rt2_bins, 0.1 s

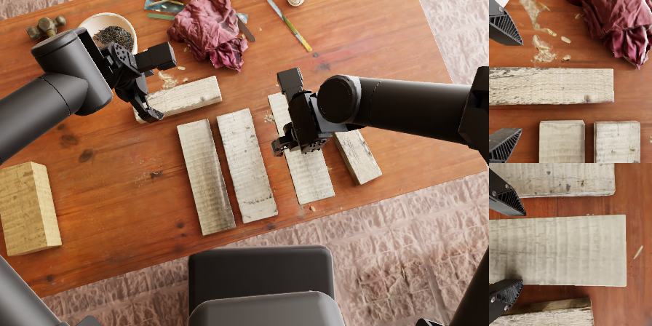R 404 -97 53, 0 -1 -100, 27 -96 1, 87. L 527 257 68, 6 -20 -98, -96 -27 0, 108. Camera 207 0 945, 17 4 -98, 1 -100 -4

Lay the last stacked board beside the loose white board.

0 127 131 123 127 128 128 147 128 128 128 128 128 128 0
